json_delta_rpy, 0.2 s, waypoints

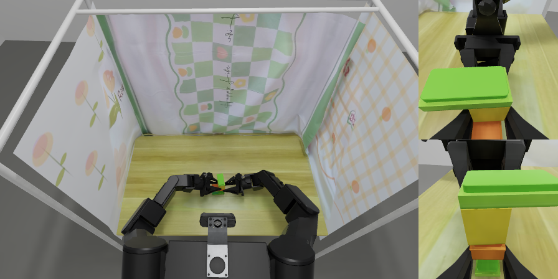R 416 -38 55, -11 97 -24, 99 11 0, 30. L 410 -8 86, 10 -91 -40, -99 -11 0, 32. Camera -99 4 1249, 56 3 -83, 2 -100 -2

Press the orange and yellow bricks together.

{"right": {"position": {"x": 0.0, "y": -0.3, "z": -1.1}, "rotation": {"roll": -0.5, "pitch": 0.0, "yaw": 0.0}, "grip": 0.24}, "left": {"position": {"x": 0.4, "y": 1.2, "z": -0.1}, "rotation": {"roll": 0.5, "pitch": -0.1, "yaw": 0.0}, "grip": 0.26}}
